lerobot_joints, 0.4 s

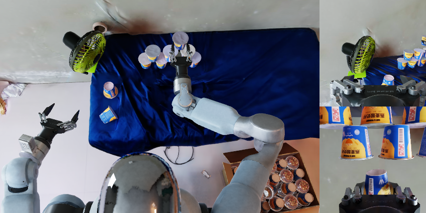R joints 6 58 -69 80 -116 -30 -54, 748 -119 182, 99 4 12, -5 100 0, 56. L joints 96 -62 -71 -134 -40 34 23, 415 328 209, 91 -26 -31, -27 -96 2, 103. Camera -3 -31 1159, 41 0 -91, 1 -100 0
{"right_j1.pos": 6.5, "right_j2.pos": 58.1, "right_j3.pos": -69.0, "right_j4.pos": 80.2, "right_j5.pos": -116.3, "right_j6.pos": -29.9, "right_j7.pos": -53.9, "right_grip.pos": 54, "left_j1.pos": 95.9, "left_j2.pos": -62.0, "left_j3.pos": -70.6, "left_j4.pos": -133.7, "left_j5.pos": -40.4, "left_j6.pos": 34.3, "left_j7.pos": 23.1, "left_grip.pos": 100}

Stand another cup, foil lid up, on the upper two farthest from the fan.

{"right_j1.pos": 5.0, "right_j2.pos": 58.0, "right_j3.pos": -67.0, "right_j4.pos": 80.1, "right_j5.pos": -117.7, "right_j6.pos": -28.6, "right_j7.pos": -53.5, "right_grip.pos": 26, "left_j1.pos": 95.9, "left_j2.pos": -62.0, "left_j3.pos": -70.6, "left_j4.pos": -133.7, "left_j5.pos": -40.4, "left_j6.pos": 34.3, "left_j7.pos": 23.1, "left_grip.pos": 100}
